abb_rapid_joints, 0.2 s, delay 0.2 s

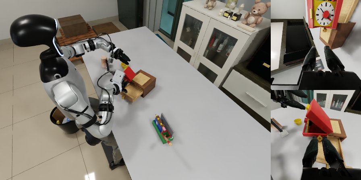R joints -14 -33 38 -37 59 42 -38, 290 5 122, 78 51 -37, 54 -84 -3, 12. L joints -39 53 -27 29 32 -57 -18, 357 109 171, 46 -80 -38, -18 33 -93, 20. Camera 63 -555 719, 31 59 -74, 89 -46 0
T_ROB_R: MoveAbsJ [-14.4,-33.0,38.3,-36.7,58.5,41.6,-37.9], vmax, fine, tool0;
T_ROB_R: g_MoveTo 12.0;
T_ROB_L: MoveAbsJ [-38.7,53.1,-27.0,29.4,32.4,-57.2,-17.9], vmax, fine, tool0;
T_ROB_L: g_MoveTo 20.1;

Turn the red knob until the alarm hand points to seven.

T_ROB_R: MoveAbsJ [-13.5,-37.8,55.8,-33.4,39.9,33.6,-10.0], vmax, fine, tool0;
T_ROB_R: g_MoveTo 0.0;
T_ROB_L: MoveAbsJ [-38.7,53.1,-27.0,29.5,32.4,-57.2,-17.9], vmax, fine, tool0;
T_ROB_L: g_MoveTo 18.7;
